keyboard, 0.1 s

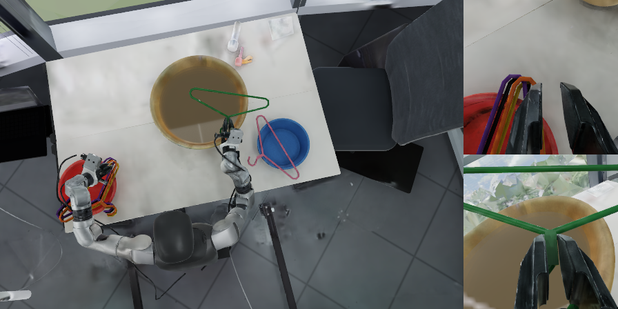R -17 1234 385, -5 14 99, 94 35 -1, 10. L -473 1295 224, 37 75 56, 90 -12 -43, 16. Camera 1478, 0 98 20, 100 0 0

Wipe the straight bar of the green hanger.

R> a16 r1 w4 q2 j1 x10
